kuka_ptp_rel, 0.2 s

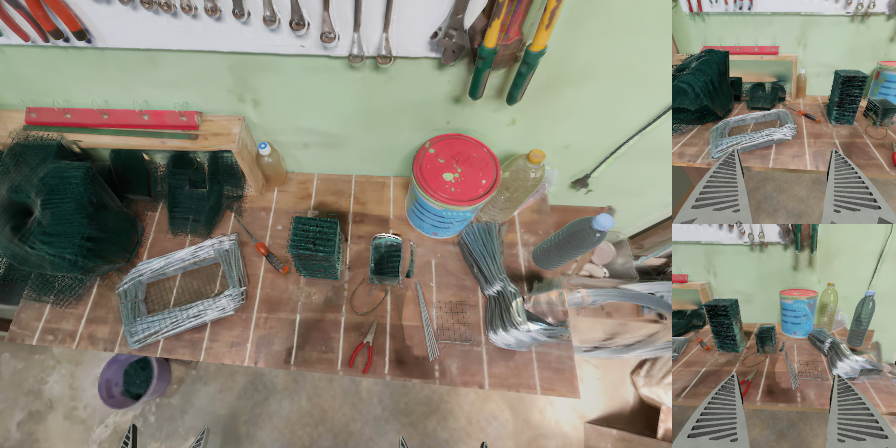R joints -67 1 -1 -102 0 -55 -1, 519 -221 194, 90 0 -43, 0 -100 0, 119. L joints 68 0 0 -102 1 55 1, 514 241 181, 90 3 -44, 2 -100 -1, 119. Base. Camera 625 -85 857, 39 7 -92, 4 -100 -6

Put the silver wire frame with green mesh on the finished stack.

SET_base({forward 10.4, left 0.0, turn_left 0.00})
